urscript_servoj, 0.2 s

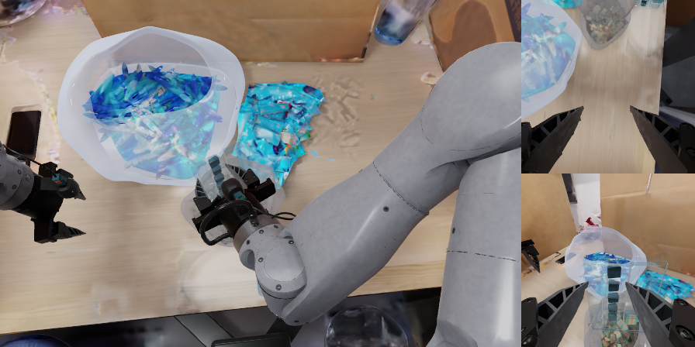R joints 14 -70 -52 -136 92 -41 -76, 370 23 245, 84 39 -38, 41 -91 -2, 54. L joints -49 -45 88 -105 -59 3 -38, 349 293 163, 2 -23 -97, -100 -9 1, 70. Camera 94 -31 848, 41 -4 -91, -10 -99 0
servoj([0.2446, -1.2253, -0.9019, -2.3748, 1.6090, -0.7139, -1.3264]) # right
rq_move(89) # right
servoj([-0.8508, -0.7851, 1.5421, -1.8279, -1.0229, 0.0591, -0.6556]) # left
rq_move(40) # left

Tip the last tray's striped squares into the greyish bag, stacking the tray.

servoj([0.1915, -1.2296, -0.9327, -2.3746, 1.4656, -0.7241, -1.3955]) # right
rq_move(103) # right
rq_move(38) # left
